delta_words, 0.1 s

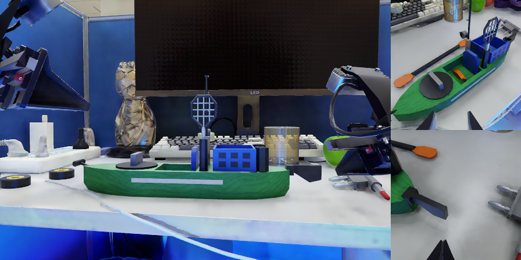R 190 67 376, -30 52 80, 94 1 34, 0. L -142 -17 351, 69 34 64, 69 -1 -73, 26. Camera 111, 0 4 100, 100 0 0

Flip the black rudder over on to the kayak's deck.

R left 1 up 4 away 3 tipaway 1 L right 0 tipaway 0 close 1
